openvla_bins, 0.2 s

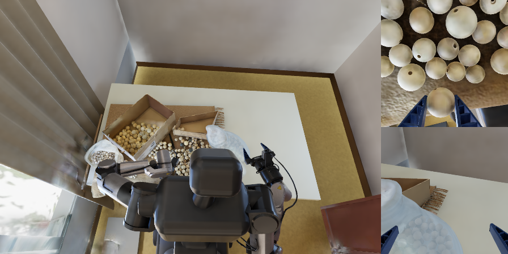R 349 115 1157, -27 -69 67, 96 -26 12, 101. L -121 333 1255, 3 52 85, 95 25 -18, 28. Camera 1315, 1 -46 -89

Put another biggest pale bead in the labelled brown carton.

128 128 128 128 128 128 255 123 120 128 128 126 129 56
